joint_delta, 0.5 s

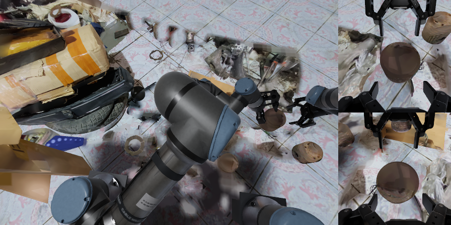R joints -114 -137 -105 -44 121 -120, 479 -512 119, -1 57 -82, 100 2 0, 88. L joints -128 -154 -80 -13 63 45, 478 -389 120, 1 -57 -82, -100 -2 1, 87. Camera 78 1 1002, 37 11 -92, 13 -99 -7

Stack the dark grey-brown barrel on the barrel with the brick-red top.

R492494503503500501500 L497492517487497508501
